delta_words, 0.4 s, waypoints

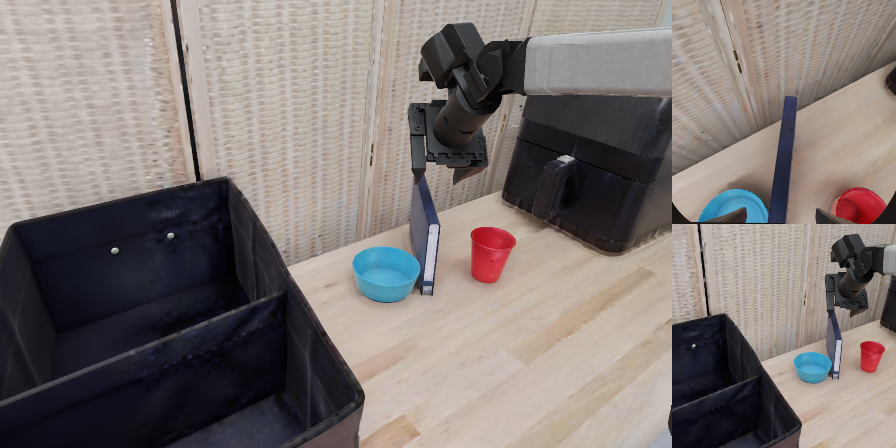R 167 297 662, -5 68 73, 100 1 6, 60. Camera 491, 1 50 87, 100 -2 0

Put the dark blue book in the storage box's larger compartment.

R left 5 down 16 away 22 cw 6 tipright 1 close 1
